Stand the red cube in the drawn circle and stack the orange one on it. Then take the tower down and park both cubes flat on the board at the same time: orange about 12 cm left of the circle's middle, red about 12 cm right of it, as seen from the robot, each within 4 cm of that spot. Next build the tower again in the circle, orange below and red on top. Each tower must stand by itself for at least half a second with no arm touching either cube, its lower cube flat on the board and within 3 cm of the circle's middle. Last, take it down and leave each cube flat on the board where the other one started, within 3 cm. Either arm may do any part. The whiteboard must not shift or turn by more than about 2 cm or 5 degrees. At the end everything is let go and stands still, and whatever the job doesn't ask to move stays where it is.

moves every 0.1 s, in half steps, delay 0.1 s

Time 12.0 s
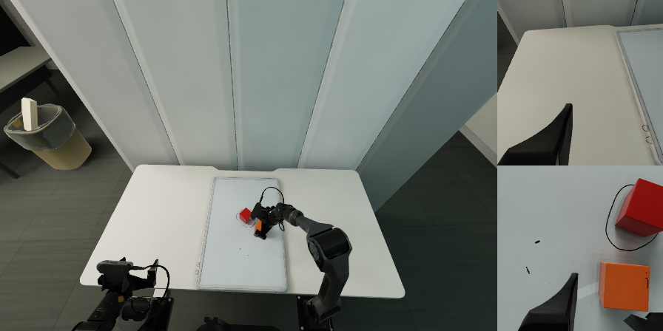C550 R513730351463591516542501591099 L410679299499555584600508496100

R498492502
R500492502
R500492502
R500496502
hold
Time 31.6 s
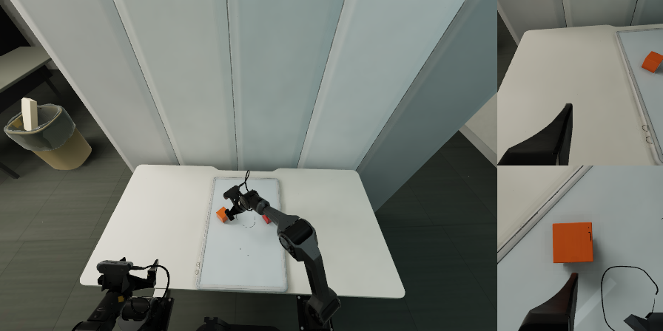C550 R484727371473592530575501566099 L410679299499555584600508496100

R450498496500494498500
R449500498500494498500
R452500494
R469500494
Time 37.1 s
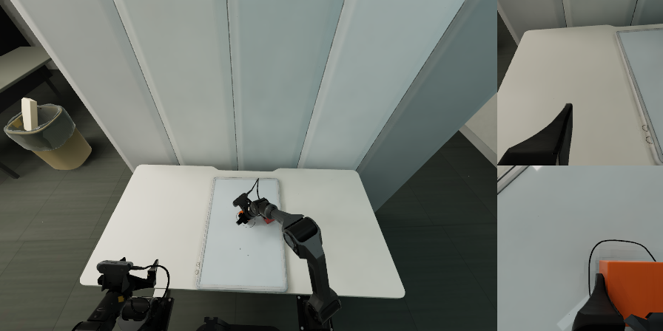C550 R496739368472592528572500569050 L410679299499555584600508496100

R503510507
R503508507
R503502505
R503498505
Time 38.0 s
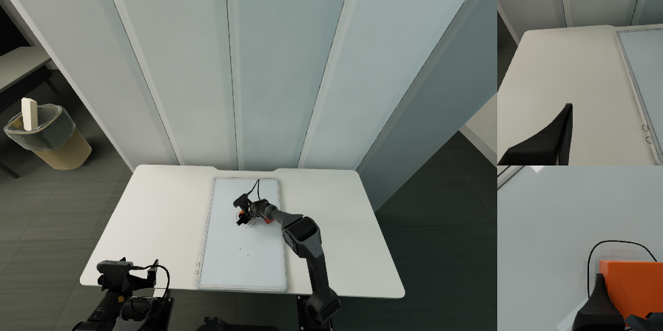C550 R496740369472592529572500569050 L410679299499555584600508496100

hold
hold
hold
hold
R498486500500500500540
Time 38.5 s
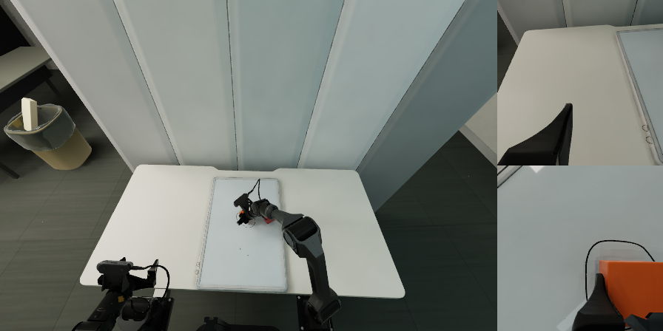C550 R496740369472592529572500569050 L410679299499555584600508496100

R498472500500500500540
R504452499500500500536
R508434500500500500517
R537426499496508497505
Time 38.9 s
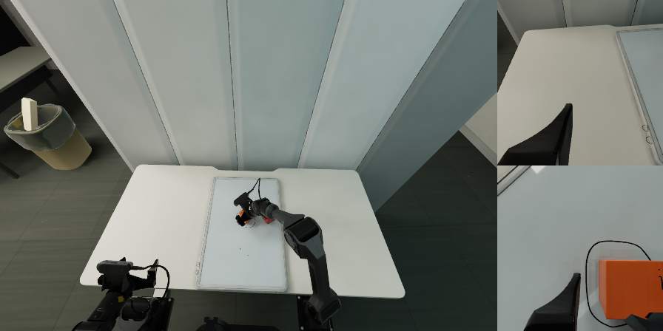C550 R496737369471591529572501569096 L410679299499555584600508496100

R566424499495516495500
R586446497493524494500
R593470495491526492500
R586490489489524492500
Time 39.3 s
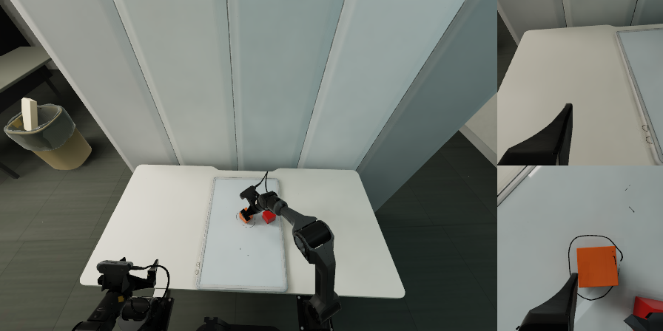C550 R506725370475592531578501562099 L410679299499555584600508496100

R576502487489518492500
R564504489491514494500
R553504491493512494500
R543502490495510497500
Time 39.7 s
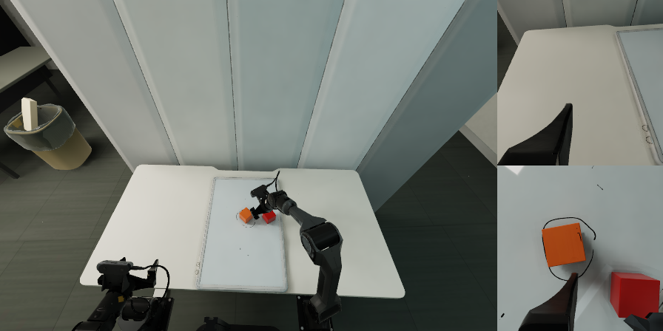C550 R517725370481594529585501553099 L410679299499555584600508496100

R531500490496506497500
R524504493
R518508493
R517510495
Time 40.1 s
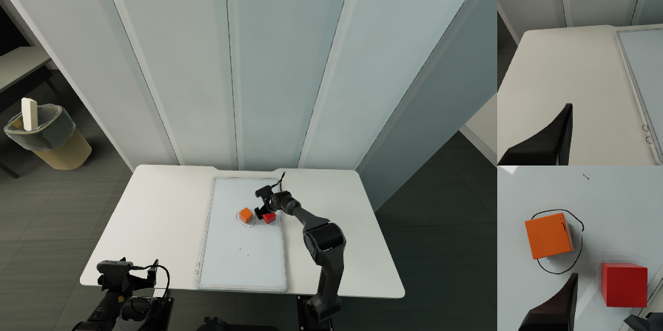C550 R522726369483594529587501550099 L410679299499555584600508496100

R515510497
R515510499
R513510499
R511508498
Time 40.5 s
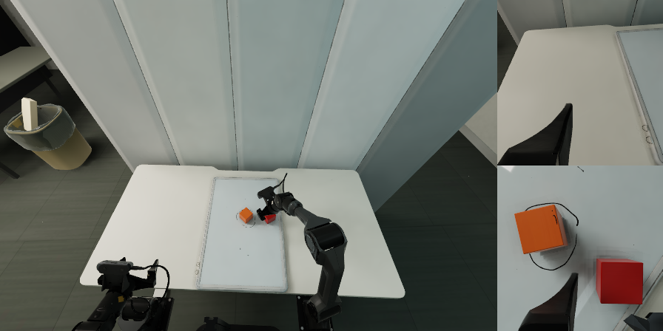C550 R525728369483594528587500550099 L410679299499555584600508496100

R505504497
R503502496
hold
hold
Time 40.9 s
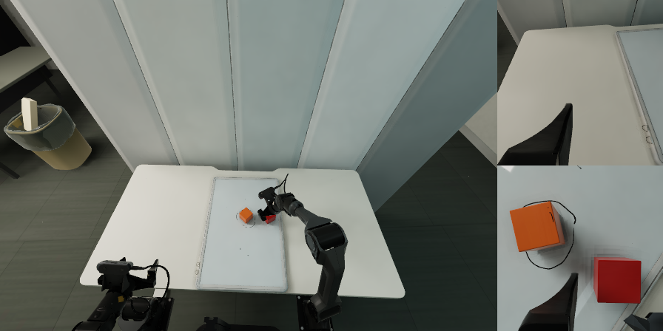C550 R526729369483594528586500550099 L410679299499555584600508496100

R500524498498502500495
R498548498498502500495
R498562498498502500490
R498568498498502500490
R498548498500500500490
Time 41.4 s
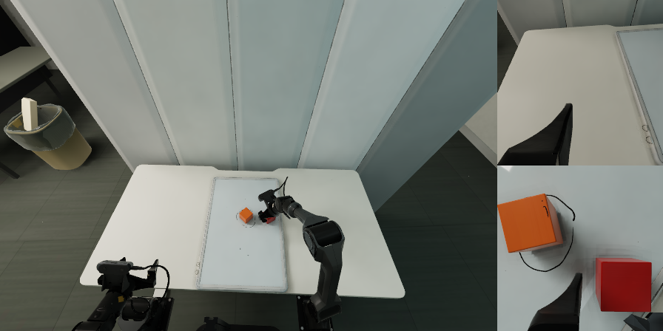C550 R526735369483594528587500549088 L410679299499555584600508496100

R498532500500500500490
R498516500500500500490
R498510500498500500490
R498506498498500500490
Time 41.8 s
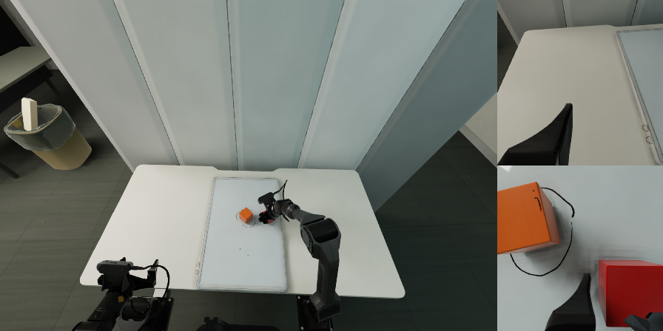C550 R526740369483594529587500549073 L410679299499555584600508496100

R498506498498500500490
R498506498498500500490
R498506498498500500490
R500504498498500500490
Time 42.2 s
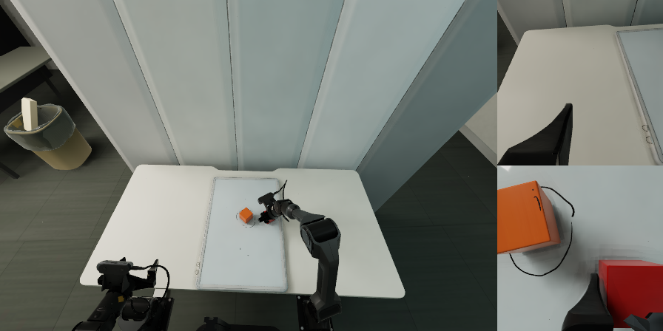C550 R526740369483594528587500549058 L410679299499555584600508496100

R498502500500500500490
R498482500500498500490
R498462500500498500490
R488430500500494500495
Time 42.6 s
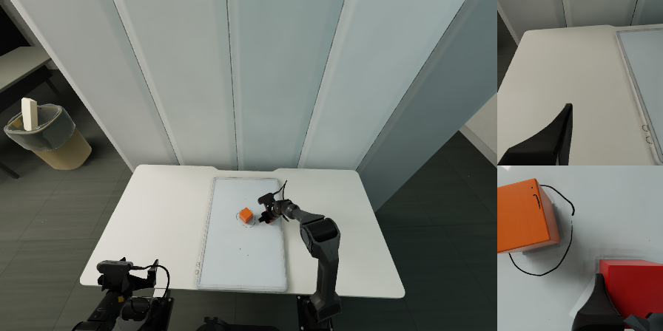C550 R526740368484595528587501549050 L410679299499555584600508496100

R477402503502488500495
R441396508504480501495
R409404506502472498505
R398436501502472498500
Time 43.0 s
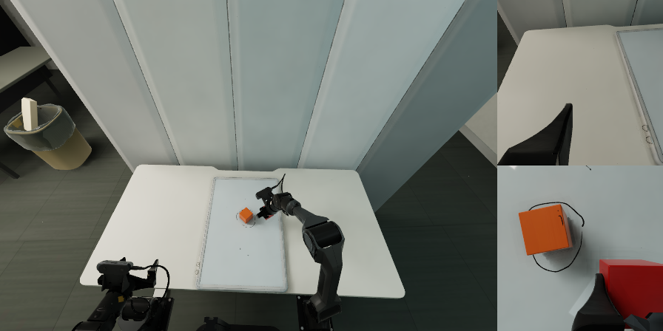C550 R521728369481595526584501554050 L410679299499555584600508496100

R404466499500476498500
R431490498498484498500
R445502499498488498500
R453500500500490498500
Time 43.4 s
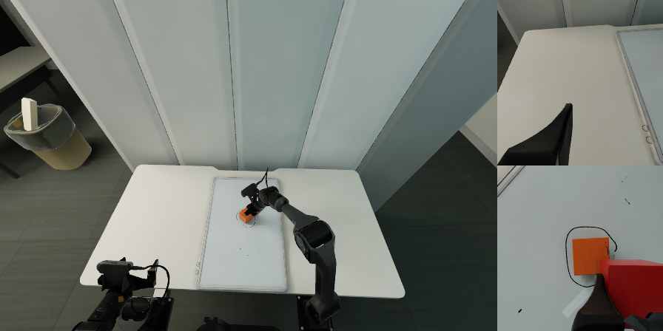C550 R506723370478594524576501565050 L410679299499555584600508496100

R457498501500492498500
R463502501500494498500
R471504500
R480506500
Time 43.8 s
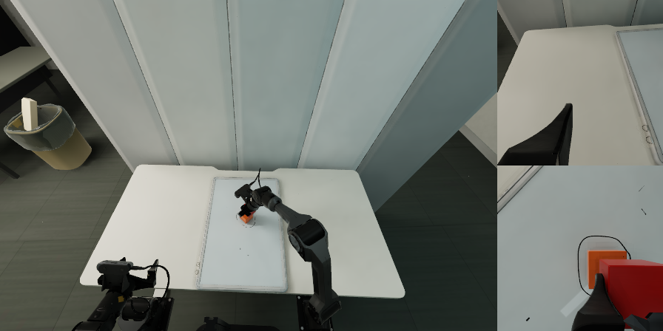C550 R499725370478595523574501568050 L410679299499555584600508496100

R484504501502496500500
R487502503
R491504506
R491506506
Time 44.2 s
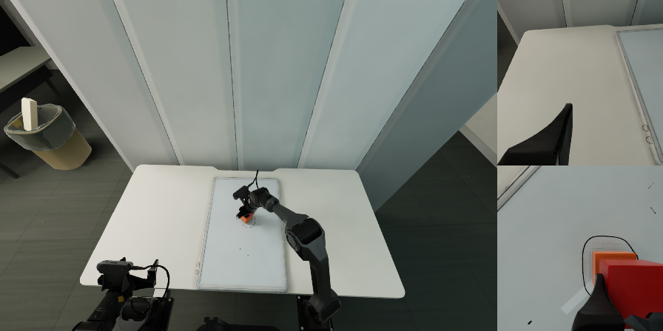C550 R498727369478595521573502568050 L410679299499555584600508496100

R493502505
R493500503
R494498501
R494498499
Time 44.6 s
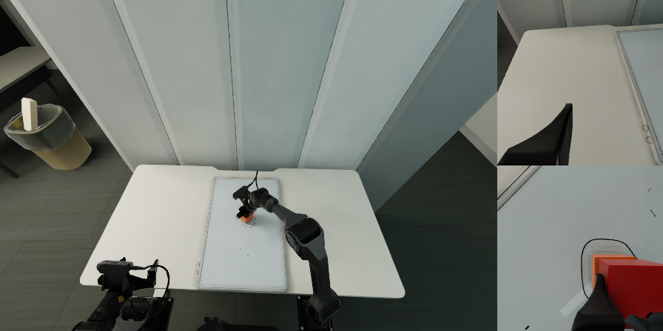C550 R497728370478595523573501568050 L410679299499555584600508496100

R496498499
R496498499
R496498499
R496498499
hold
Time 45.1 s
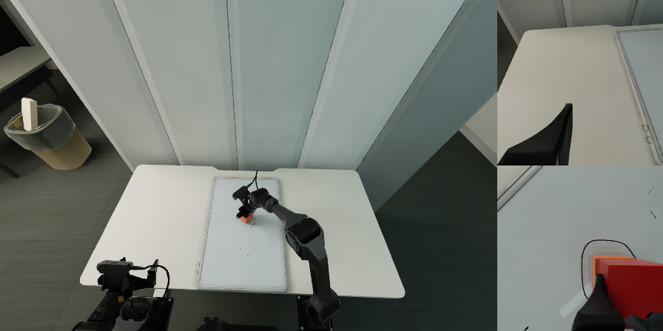C550 R497728370477595523573501569050 L410679299499555584600508496100

hold
hold
hold
R500498500500502500540
R500498500500502500540
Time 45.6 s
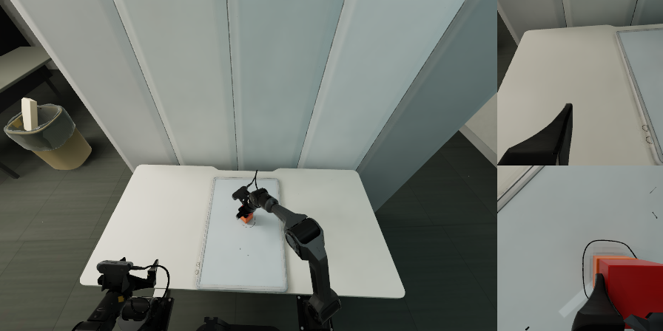C550 R497728370477595523572501569057 L410679299499555584600508496100

R500498500500502500536
R500498500500500500516
R500500500500500500505
hold
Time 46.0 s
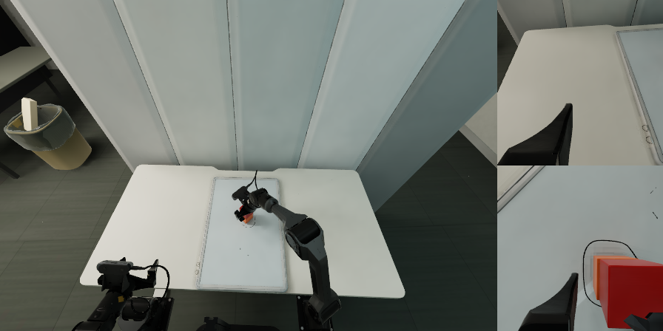C550 R497728370477595523572501569099 L410679299499555584600508496100

hold
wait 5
R500498500500500500460
R500498500500500500460
R500500500500500500460
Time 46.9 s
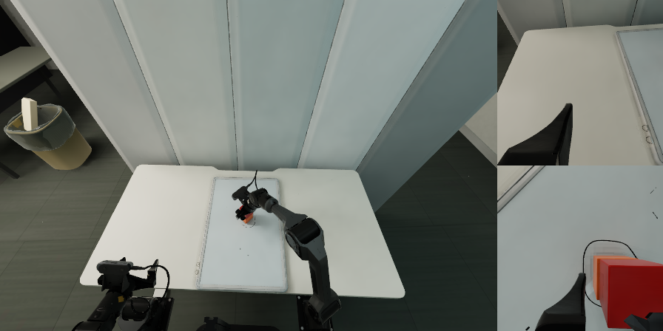C550 R497728370477595523572501569074 L410679299499555584600508496100

R502500500500500500460
R500498500500500500460
R500500500500500500460
R500500500500500500460
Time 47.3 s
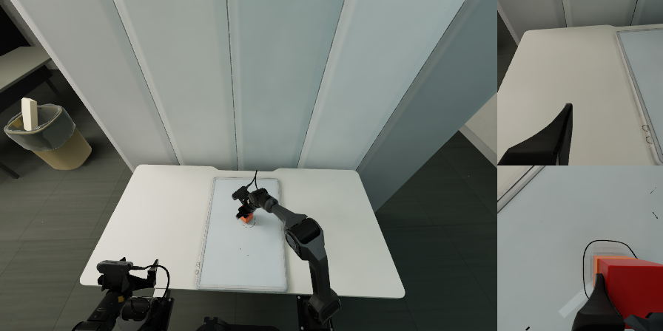C550 R497728370477595523572501569050 L410679299499555584600508496100

R500500500500500500460
R507484495
R510468490
R532464472
R551468453498496500490
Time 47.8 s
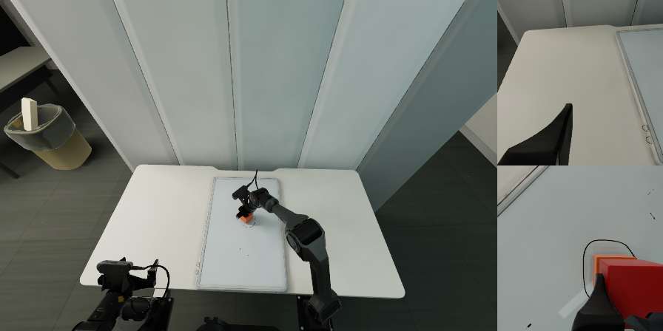C550 R497725369477594524572500569050 L410679299499555584600508496100

R545482458
R549496459500494500490
R556504456502494500490
R561508451502494500490
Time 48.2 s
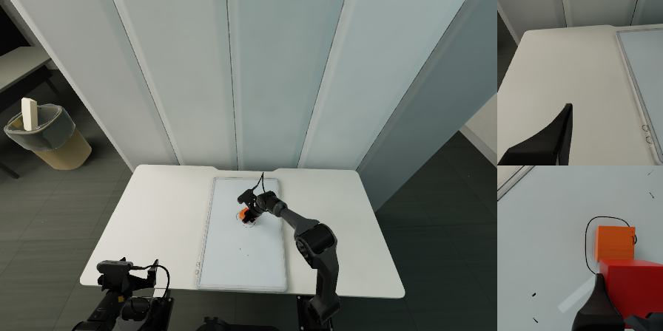C550 R505722360477595522570501571050 L410679299499555584600508496100

R553528460502492500490
R543544468502492502490
R528540481502494502490
R518540491
